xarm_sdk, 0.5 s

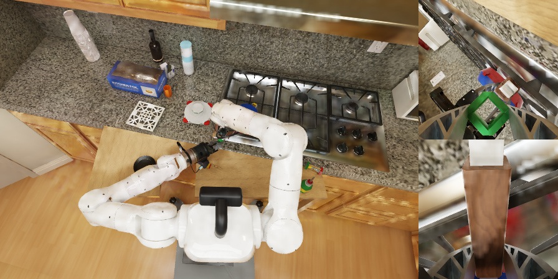R 533 -86 51, 32 -25 -91, 61 79 0, 22. L 425 -2 79, 59 -77 -24, 43 55 -72, 33. Camera -111 20 1102, 47 3 -88, 3 -100 -1
right.set_servo_cartesian([532.6, -86.2, 51.0, 180.0, 24.1, 142.5])
right.set_gripper_position(213)
left.set_servo_cartesian([425.1, -2.4, 78.9, -108.4, 40.6, -155.1])
left.set_gripper_position(327)

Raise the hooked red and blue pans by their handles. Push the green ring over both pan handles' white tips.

right.set_servo_cartesian([532.7, -85.9, 51.1, 179.9, 24.1, 142.5])
right.set_gripper_position(0)
left.set_servo_cartesian([428.8, -4.0, 78.8, -108.4, 41.7, -155.1])
left.set_gripper_position(0)
